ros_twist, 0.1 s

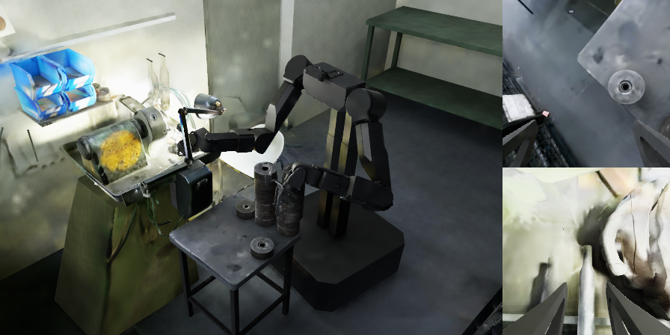R 553 -362 230, 24 -60 -76, -96 -27 -9, 40. L 446 234 256, 59 1 -81, -50 -77 -38, 99. Camera 1242 1261 1332, -45 -69 -56, -83 55 0

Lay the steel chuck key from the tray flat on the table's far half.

right_twist: {linear: {x: -0.011, y: 0.011, z: -0.043}, angular: {x: 0.12, y: -0.02, z: -0.08}}
right_gripper: {position: 0.040}
left_twist: {linear: {x: 0.000, y: 0.000, z: 0.000}, angular: {x: 0.00, y: 0.00, z: 0.00}}
left_gripper: {position: 0.099}
